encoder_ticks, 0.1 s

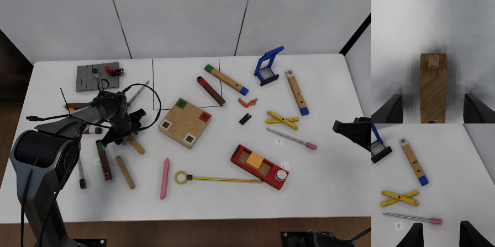R joints -17 49 -54 -1 54 2, 239 -378 318, 66 -22 -72, -31 -95 1, 28. L joints -16 119 -73 2 47 -59, 360 203 14, 0 0 -100, 67 -75 0, 47. Camera 1 4 861, 43 1 -90, -3 -100 -2
1855,2601,1430,2041,2660,2066,28,1864,3403,1223,2071,2578,1372,47

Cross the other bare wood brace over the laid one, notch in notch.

1856,2606,1430,2041,2660,2068,28,1864,3403,1223,2071,2578,1372,5
